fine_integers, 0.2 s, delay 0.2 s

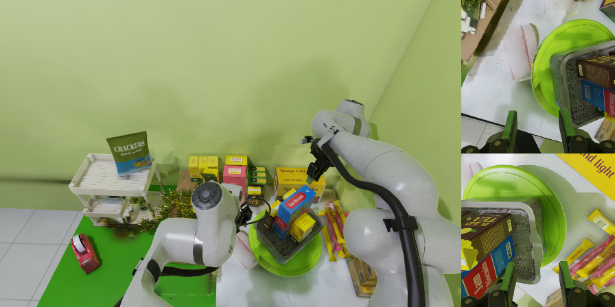R 592 -269 292, -24 23 -94, 57 -76 -33, 48. L 351 42 317, 27 -22 -94, 49 -81 32, 47. Camera -44 60 1073, 70 1 -71, 3 -100 1
59208,-26912,29204,-26869,-9079,2248,4844,35123,4161,31718,27303,7842,2905,4735

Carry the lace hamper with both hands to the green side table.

57850,-28038,29923,-26374,-9353,2021,4818,35634,-278,30899,26450,8942,2093,4812
